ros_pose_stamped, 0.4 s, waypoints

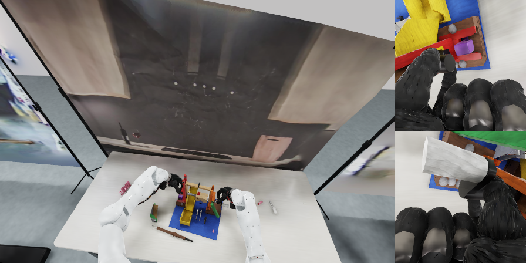R 473 -158 129, -27 74 -62, -81 17 56, 17, tips -1 -125 182, -7 -161 180, -4 -125 121, 9 -127 111, 20 -126 101. L 519 90 130, -57 -60 -56, 76 -12 -64, 17, tips 6 125 184, 0 162 182, 1 125 124, 13 124 111, 23 124 101. Camera -57 -39 1274, 71 3 -71, 5 -100 1
right_pose: {position: {x: 0.4731, y: -0.1576, z: 0.1291}, orientation: {x: -0.482, y: 0.760, z: 0.426, w: 0.093}}
right_gripper: {position: 0.0166}
right_thumb: {thumb_x: -0.0015, thumb_y: -0.1255, thumb_z: 0.1818}
right_index: {index_x: -0.0068, index_y: -0.1609, index_z: 0.1804}
right_middle: {middle_x: -0.0038, middle_y: -0.1249, middle_z: 0.1206}
right_ring: {ring_x: 0.0088, ring_y: -0.1274, ring_z: 0.1105}
right_little: {little_x: 0.0199, little_y: -0.1256, little_z: 0.1006}
left_pose: {position: {x: 0.5194, y: 0.0900, z: 0.1295}, orientation: {x: -0.583, y: -0.663, z: 0.469, w: 0.015}}
left_gripper: {position: 0.0173}
left_thumb: {thumb_x: 0.0058, thumb_y: 0.1252, thumb_z: 0.1835}
left_index: {index_x: -0.0003, index_y: 0.1619, index_z: 0.1819}
left_middle: {middle_x: 0.0011, middle_y: 0.1245, middle_z: 0.1239}
left_ring: {ring_x: 0.0129, ring_y: 0.1244, ring_z: 0.1111}
left_little: {little_x: 0.0233, little_y: 0.1237, little_z: 0.1011}

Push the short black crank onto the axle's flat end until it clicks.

right_pose: {position: {x: 0.4743, y: -0.1444, z: 0.1289}, orientation: {x: -0.482, y: 0.760, z: 0.427, w: 0.092}}
right_gripper: {position: 0.0000}
right_thumb: {thumb_x: -0.0015, thumb_y: -0.1256, thumb_z: 0.1818}
right_index: {index_x: -0.0070, index_y: -0.1612, index_z: 0.1806}
right_little: {little_x: 0.0198, little_y: -0.1256, little_z: 0.1005}
left_pose: {position: {x: 0.5188, y: 0.0893, z: 0.1296}, orientation: {x: -0.584, y: -0.663, z: 0.469, w: 0.014}}
left_gripper: {position: 0.0000}
left_thumb: {thumb_x: 0.0056, thumb_y: 0.1254, thumb_z: 0.1835}
left_index: {index_x: -0.0004, index_y: 0.1620, index_z: 0.1819}
left_middle: {middle_x: 0.0012, middle_y: 0.1245, middle_z: 0.1240}
left_little: {little_x: 0.0233, little_y: 0.1237, little_z: 0.1012}
